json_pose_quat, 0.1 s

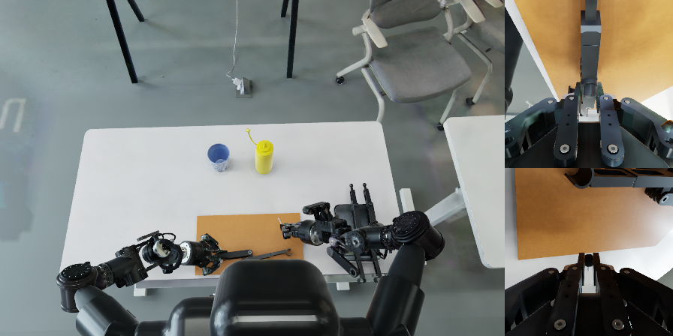R 346 -103 78, 33 53 -78, -36 84 41, 12. L 258 105 37, 8 -67 -74, 99 13 0, 20. Camera 34 -2 1272, 41 1 -91, 0 -100 -1
{"right": {"position": [0.346, -0.103, 0.078], "rotation": [0.213, -0.136, 0.934, 0.252], "gripper": 0.012}, "left": {"position": [0.258, 0.105, 0.037], "rotation": [0.269, 0.617, 0.700, -0.238], "gripper": 0.020}}

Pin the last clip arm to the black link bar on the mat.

{"right": {"position": [0.332, -0.084, 0.097], "rotation": [0.133, 0.066, 0.936, 0.318], "gripper": 0.000}, "left": {"position": [0.257, 0.106, 0.035], "rotation": [0.267, 0.616, 0.702, -0.239], "gripper": 0.008}}
